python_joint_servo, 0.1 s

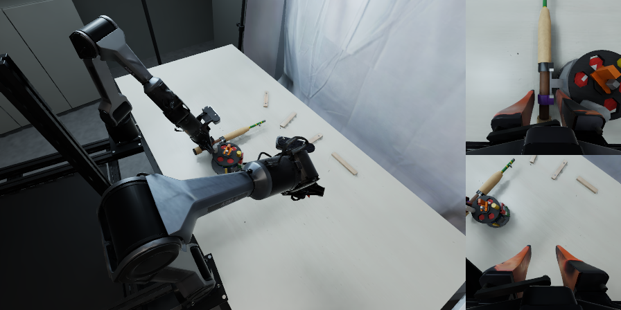R joints -1 79 -52 22 53 -50, 293 -244 172, 33 26 -91, 60 -80 -1, 43. L joints -47 100 -43 37 29 -86, 240 83 40, 41 0 -91, -1 -100 0, 37. Camera 14 -423 688, 33 51 -79, 84 -54 1
right.servo_j([-0.023, 1.371, -0.913, 0.376, 0.922, -0.866])
right.gripper.move(0.043)
left.servo_j([-0.819, 1.739, -0.756, 0.644, 0.515, -1.493])
left.gripper.move(0.037)

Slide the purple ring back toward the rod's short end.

left.gripper.move(0.031)
